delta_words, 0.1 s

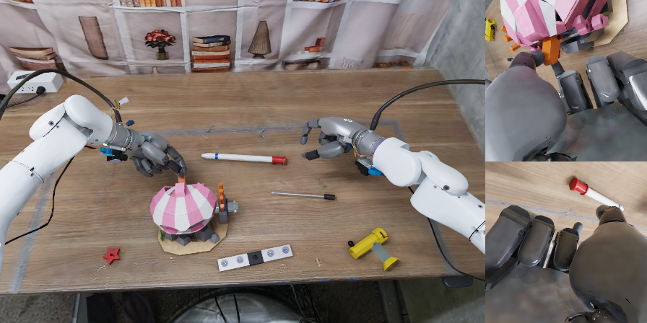R 157 740 553, -50 87 4, -8 0 -100, 29, tips -48 -144 233, -46 -182 233, -14 -138 140, 5 -143 133, 21 -150 124. L -146 756 482, 61 48 -63, -8 83 55, 12, tips -61 157 217, -61 177 217, -32 150 130, -10 154 129, 2 168 110. Camera 875, 0 82 57, 100 0 0

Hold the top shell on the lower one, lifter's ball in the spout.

R right 0 open 3t500500500i500501500r500500500 L left 1 down 4 tipaway 0 close 7t500500500i500500500m500500500
